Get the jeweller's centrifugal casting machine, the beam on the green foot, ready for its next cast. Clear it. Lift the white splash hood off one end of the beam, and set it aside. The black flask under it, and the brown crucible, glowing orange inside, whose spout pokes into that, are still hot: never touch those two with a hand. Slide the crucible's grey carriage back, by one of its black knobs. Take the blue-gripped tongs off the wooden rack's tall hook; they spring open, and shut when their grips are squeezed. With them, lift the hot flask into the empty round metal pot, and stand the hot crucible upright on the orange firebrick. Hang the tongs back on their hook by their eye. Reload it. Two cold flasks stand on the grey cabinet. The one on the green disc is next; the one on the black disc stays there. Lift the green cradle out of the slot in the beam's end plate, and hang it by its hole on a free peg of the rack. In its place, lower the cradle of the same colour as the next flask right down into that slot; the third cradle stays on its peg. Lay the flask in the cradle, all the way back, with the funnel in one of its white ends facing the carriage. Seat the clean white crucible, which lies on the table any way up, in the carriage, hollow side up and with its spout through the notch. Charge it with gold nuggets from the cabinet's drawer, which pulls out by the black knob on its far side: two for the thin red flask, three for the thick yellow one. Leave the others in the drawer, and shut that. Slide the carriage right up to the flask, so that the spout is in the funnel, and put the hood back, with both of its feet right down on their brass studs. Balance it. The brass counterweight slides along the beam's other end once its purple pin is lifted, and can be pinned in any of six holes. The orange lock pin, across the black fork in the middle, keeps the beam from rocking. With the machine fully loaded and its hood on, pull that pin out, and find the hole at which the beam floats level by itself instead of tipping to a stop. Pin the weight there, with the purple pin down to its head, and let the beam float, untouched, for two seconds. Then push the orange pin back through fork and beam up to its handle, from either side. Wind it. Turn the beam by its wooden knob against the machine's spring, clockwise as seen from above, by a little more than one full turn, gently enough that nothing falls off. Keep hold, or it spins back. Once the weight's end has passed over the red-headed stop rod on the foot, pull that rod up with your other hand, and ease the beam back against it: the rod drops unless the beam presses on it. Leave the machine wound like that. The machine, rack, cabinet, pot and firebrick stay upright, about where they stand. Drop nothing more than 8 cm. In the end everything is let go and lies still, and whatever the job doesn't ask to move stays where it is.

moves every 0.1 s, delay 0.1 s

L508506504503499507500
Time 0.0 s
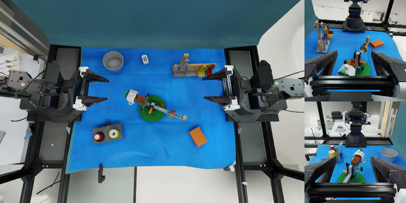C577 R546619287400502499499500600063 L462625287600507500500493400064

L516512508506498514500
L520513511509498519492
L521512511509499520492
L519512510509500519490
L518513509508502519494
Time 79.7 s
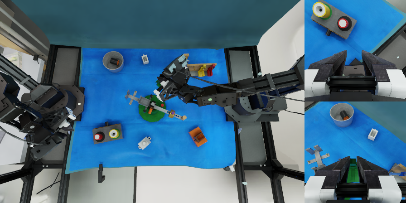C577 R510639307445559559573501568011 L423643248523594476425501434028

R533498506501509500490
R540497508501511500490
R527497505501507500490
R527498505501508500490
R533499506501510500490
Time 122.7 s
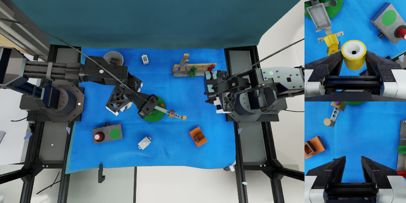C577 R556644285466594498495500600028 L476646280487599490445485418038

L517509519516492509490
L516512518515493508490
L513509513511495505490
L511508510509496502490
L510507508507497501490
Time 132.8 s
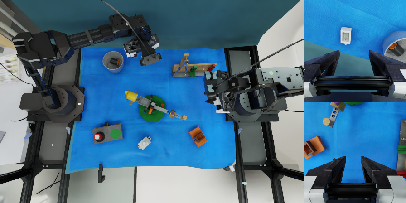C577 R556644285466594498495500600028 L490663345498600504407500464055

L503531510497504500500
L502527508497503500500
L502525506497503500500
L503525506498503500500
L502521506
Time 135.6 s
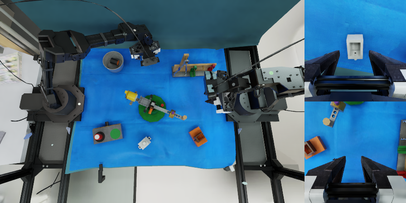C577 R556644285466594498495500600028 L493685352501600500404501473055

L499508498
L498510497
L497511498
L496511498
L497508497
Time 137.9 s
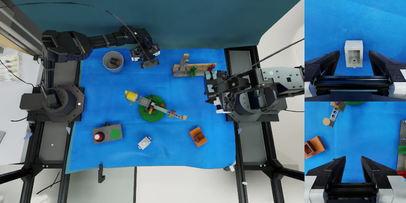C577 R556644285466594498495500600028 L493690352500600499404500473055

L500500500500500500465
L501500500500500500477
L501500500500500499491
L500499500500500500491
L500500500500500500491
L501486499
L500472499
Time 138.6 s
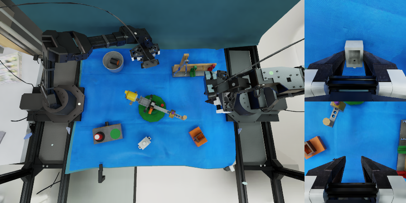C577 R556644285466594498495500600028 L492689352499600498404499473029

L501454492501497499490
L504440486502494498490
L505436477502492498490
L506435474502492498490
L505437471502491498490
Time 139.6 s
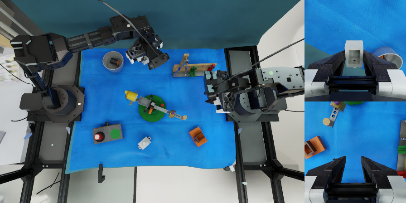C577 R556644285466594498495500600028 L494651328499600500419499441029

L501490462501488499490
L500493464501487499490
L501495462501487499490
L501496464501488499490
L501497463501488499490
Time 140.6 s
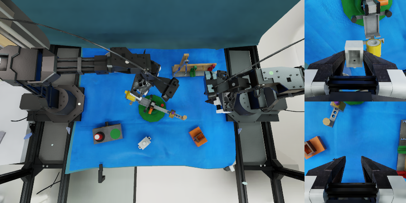C577 R556644285466594498495500600028 L495650294498600501452500412029

L501503478501494499490
L501508488501497499490
L501513494500498499490
L500515496500498499490
L501514497
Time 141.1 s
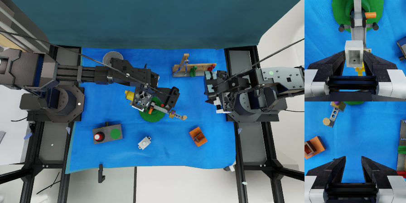C577 R556644285466594498495500600028 L495654288499600501458500409029

L500512496501499500490
L501510496
L501511495500499500490
L501511497
L501512498
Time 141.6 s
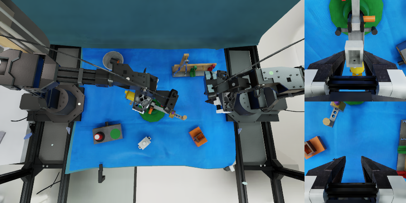C577 R556644285466594498495500600028 L495658286499600501460501408029

L501511498
L501508497
L501506499
L501505499
L501504499
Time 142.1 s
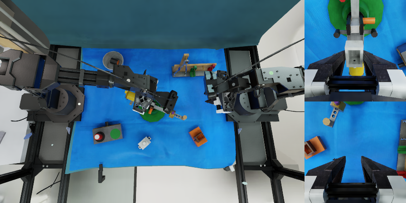C577 R556644285466594498495500600028 L495659286500600501460501408029

L501504500
L500504500
L500503499
L500502499
hold
hold
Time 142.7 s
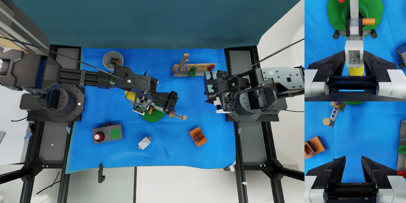C577 R556644285466594498495500600028 L495661285499600501460500408029

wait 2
L500504501500499499490
L499508501
L498510501
L499505501
L499505500500500499490
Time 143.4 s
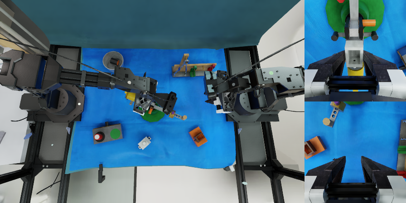C577 R556644285466594498495500600028 L495663285500600501461501408029

L499506501499499498490
L499507500
L499505501
L499502501
hold
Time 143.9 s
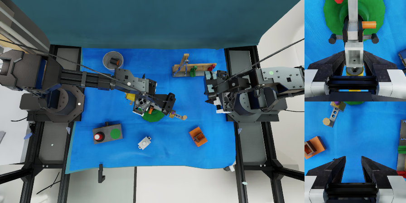C577 R556644285466594498495500600028 L494667285500600500461501408029

L500497501
L500497501
L500497501
L500498501
L500497501
L500497501
L500497501
L500498501
L500499501
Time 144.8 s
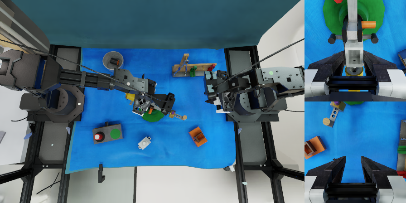C577 R556644285466594498495500600028 L494667285501600500461500408029

L501499501
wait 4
L500501501500500499490
L501500501
hold
hold
hold
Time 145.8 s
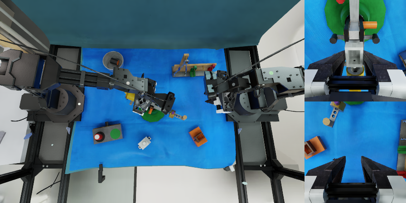C577 R556644285466594498495500600028 L494666285502600500461501408029

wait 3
L500502500
L499505501
L499506501
L500507501500500499490
L500505500
L499503499
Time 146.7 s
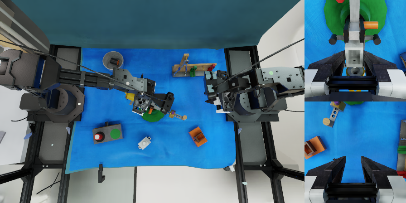C577 R556644285466594498495500600028 L494668286503600500462501408029

hold
L500502500
hold
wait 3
L500501500500500501517
L500502499499501501517
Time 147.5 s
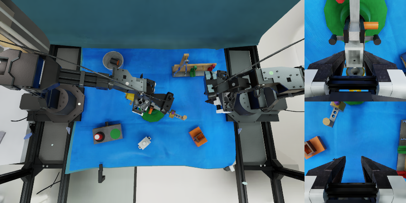C577 R556644285466594498495500600028 L494668286503600500462501408031

L501501500500501500512
hold
L500502500
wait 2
L499482498
L496463497499502500500
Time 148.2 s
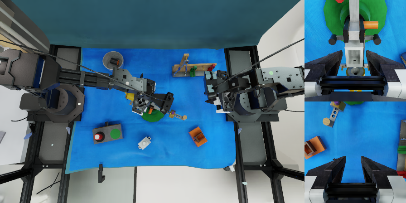C577 R556644285466594498495500600028 L494668286502600500461501408044

L486458491498508498500
L477461485496515494500
L477473485496514495500
L473479483496515496500
L469481480495517496500
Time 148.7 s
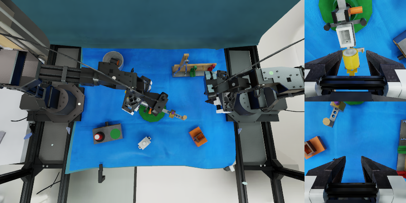C577 R556644285466594498495500600028 L486655282505600495446499416044

L474485482496514497500
L472489481496515496500
L467493480495518496500
L475495484496514497500
L474502483496514497495
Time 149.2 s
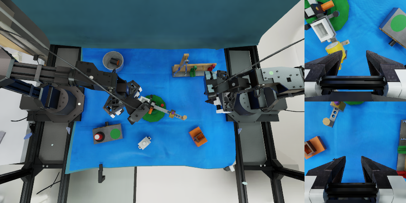C577 R556644285466594498495500600028 L474650276509599487428497431044

L470509481495517497495
L474508483496514497500
L476515484496512497500
L475523484496513498500
L473527483496514498500
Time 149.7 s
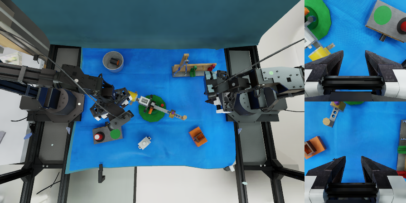C577 R556644285466594498495500600028 L464656270510598480415498447040

L473529483495514498500
L473532484495514498500
L475531485496513498500
L480524487497509499500
L483520489497508499495
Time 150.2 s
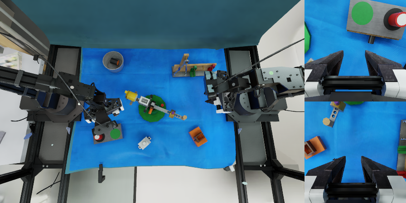C577 R556644285466594498495500600028 L454668265509596473406500465040

L484518490497508500495
L485517491498507500500
L486516491498506500500
L488513492498505500500
L490511493498504500500
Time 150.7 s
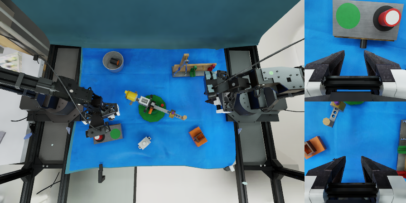C577 R556644285466594498495500600028 L449674262509595470403501475036

L490510495499503501500
L490509495499503501500
L491509495499504501500
L491509494498504501500
L492507495499503501500
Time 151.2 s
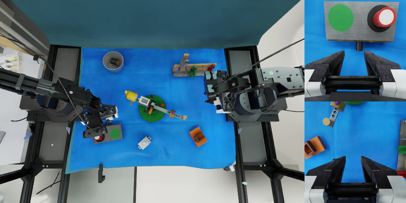C577 R556644285466594498495500600028 L447677261509594468402502479036

L493506497
L494504497
L495504498
L495504498
L496504498
L497503498
L497502499
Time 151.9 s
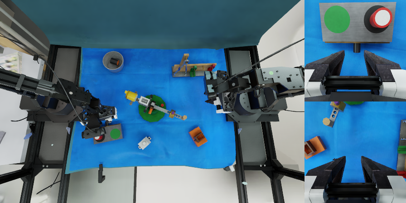C577 R556644285466594498495500600028 L446677260508594468402502480036

L497502499
hold
hold
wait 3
L500507501
L499513501499500501500
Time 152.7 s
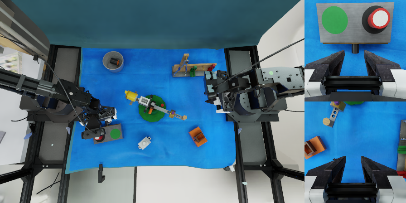C577 R556644285466594498495500600028 L445679260507594468402501481036

L500515501
L500513501
L501511502
L501507502
L501506502
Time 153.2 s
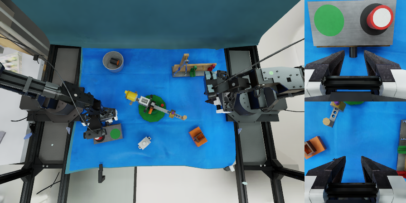C577 R556644285466594498495500600028 L445684259506594467402500482036

L501507502
L501508502
L501508502
L501505502
L501502502
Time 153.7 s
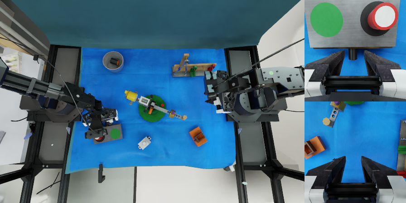C577 R556644285466594498495500600028 L445687259506594467402500482036

L501500502
L501500502
L501500502
L502500502
hold
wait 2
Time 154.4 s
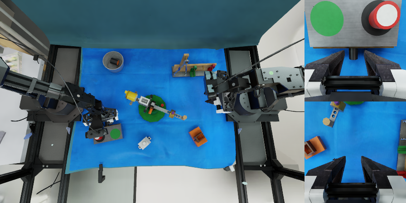C577 R556644285466594498495500600028 L445687260506594467402500481036

hold
hold
L500500500499501500472
L499500501499501500472
L500500500500500500484
L500500500500499500493
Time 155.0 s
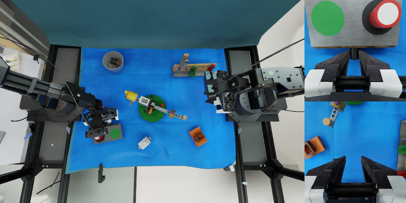C577 R556644285466594498495500600028 L445687260506594466402500482015

L500500500500500500493
L499500499500500500493
L497500511
L496500521
L497499520
L497499518
L496500517
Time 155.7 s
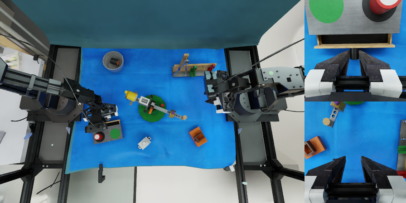C577 R556644285466594498495500600028 L444687266506594466402500481015

L496500518
L497499515
L498499511
L498499509
L498500508
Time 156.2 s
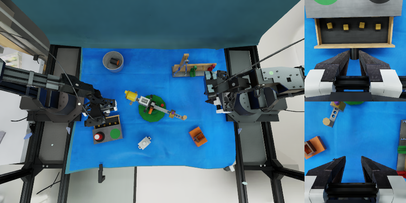C577 R556644285466594498495500600028 L443687271506594466402500481015

L498500509
L498499509
L498500508
L499500505
L499500502
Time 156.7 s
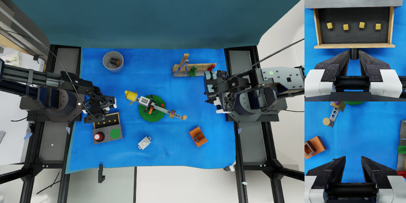C577 R556644285466594498495500600028 L442687274506594466402500481015

hold
hold
hold
hold
hold
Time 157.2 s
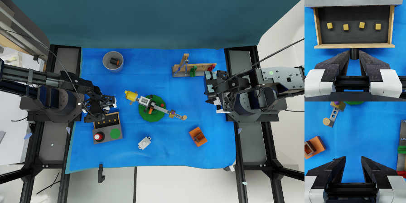C577 R556644285466594498495500600028 L442687275507594466402500481015

hold
L500500500500500500514
L500499500500500500513
L500500500500500500509
hold
hold
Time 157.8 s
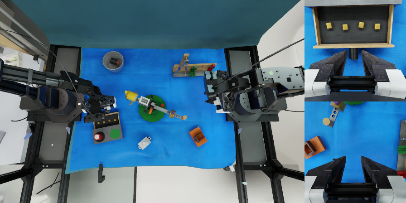C577 R556644285466594498495500600028 L442687275506594466402500481027

hold
L500484500
L501468499
L502459491504504499500
L502458483507508499500
L501475473510513500495
L501491471511515500494
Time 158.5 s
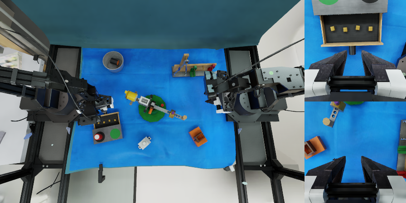C577 R556644285466594498495500600028 L441674270503596472401499486025

L503499479508511499500
L503507487505507499500
L505511492503503499500
L504513493503503499500
L502512493502503500500
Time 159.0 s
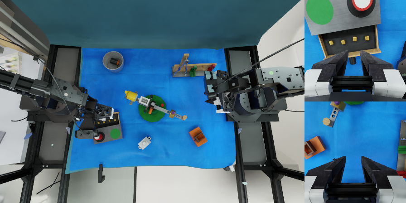C577 R556644285466594498495500600028 L441676265501598480400500497022

L500512494
L500511495501502501500
L500509495
L500509495502502500500
L499509495
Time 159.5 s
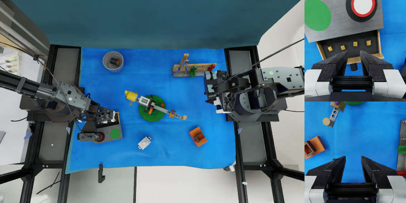C577 R556644285466594498495500600028 L441681263500598482400500499022

L499507496
L499504497
L499502498
L499502498
L500501498
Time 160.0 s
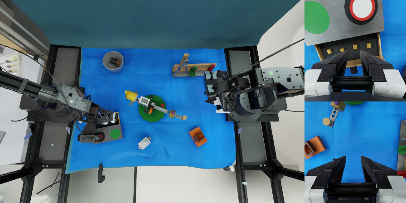C577 R556644285466594498495500600028 L441682262500599483400500500022

L499501498
hold
hold
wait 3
L500504500
L501507500
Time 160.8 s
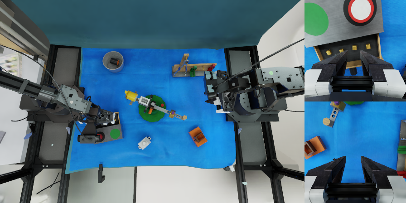C577 R556644285466594498495500600028 L441683262500599484400500500022

L500509499
L499509499499500500500
L498507499
L499506500
L499507500
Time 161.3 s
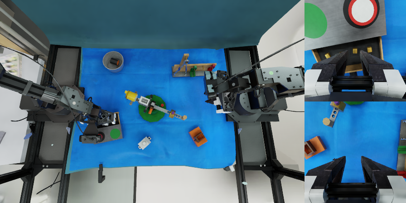C577 R556644285466594498495500600028 L441686262500599483400500500022

L499506500
L499503500
hold
hold
hold
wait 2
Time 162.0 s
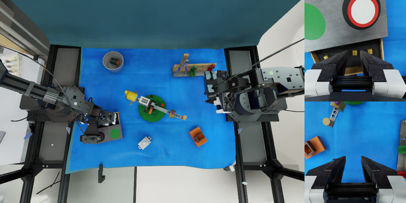C577 R556644285466594498495500600028 L441688262500599483400500500022

hold
hold
hold
L500500500500500500478
L500500500499500500478
L500500501500500500491
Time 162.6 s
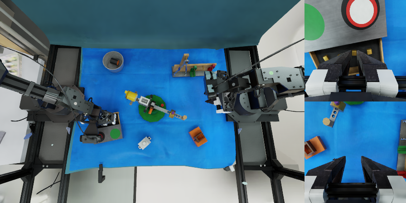C577 R556644285466594498495500600028 L441688262500598483400500501008

L500500501500499500493
L501500501500499500493
L500500500500499500493
L502481501
L503462501
L509445502
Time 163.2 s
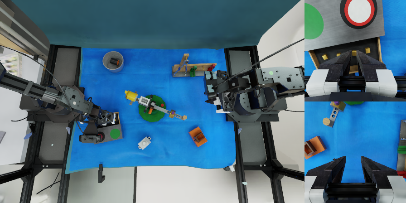C577 R556644285466594498495500600028 L440685262499598483400499500008

L513439503
L519439506
L524440507
L531454511
L536466512
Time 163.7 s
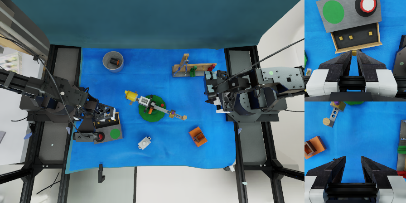C577 R556644285466594498495500600028 L446662264498598483400498499008

L536476513
L538485513
L540491514
L541494515
L542494514500501499493
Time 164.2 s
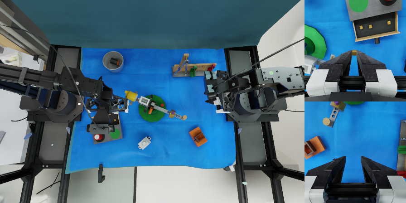C577 R556644285466594498495500600028 L463655271499598483400498499008

L542495515
L541494514
L541495515
L541495516
L539496514
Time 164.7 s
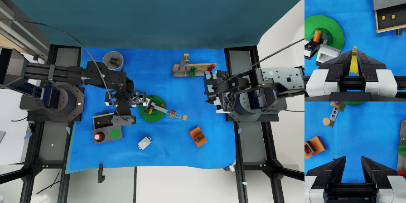C577 R556644285466594498495500600028 L480656278497598483400497500008

L528495510
L522499507
L519501506
L518502506
L516501506
